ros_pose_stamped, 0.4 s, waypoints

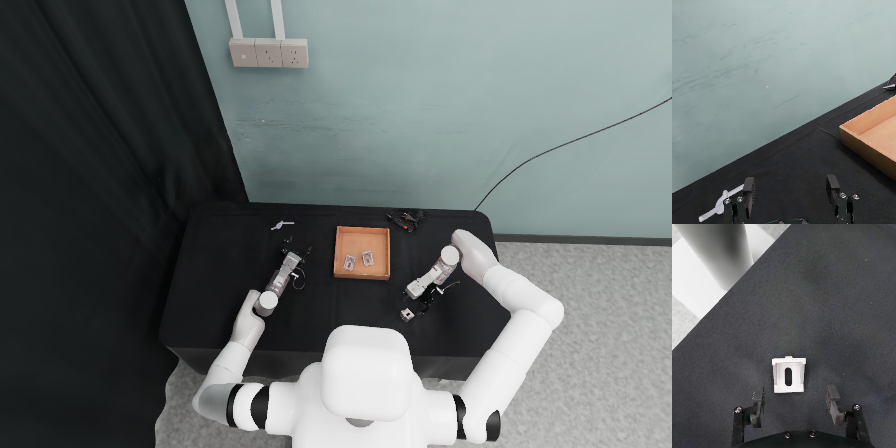R 386 -194 65, -35 39 -85, 75 66 0, 59. L 583 209 90, 94 -33 -11, -34 -89 -30, 70. Camera -115 44 1337, 54 2 -84, 5 -100 0
right_pose: {position: {x: 0.3862, y: -0.1938, z: 0.0654}, orientation: {x: -0.393, y: -0.878, z: -0.114, w: 0.248}}
right_gripper: {position: 0.0588}
left_pose: {position: {x: 0.5831, y: 0.2093, z: 0.0902}, orientation: {x: 0.707, y: -0.234, z: 0.668, w: 0.009}}
left_gripper: {position: 0.0700}

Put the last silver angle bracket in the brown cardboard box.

right_pose: {position: {x: 0.3625, y: -0.1770, z: 0.0242}, orientation: {x: -0.394, y: -0.877, z: -0.110, w: 0.250}}
right_gripper: {position: 0.0599}
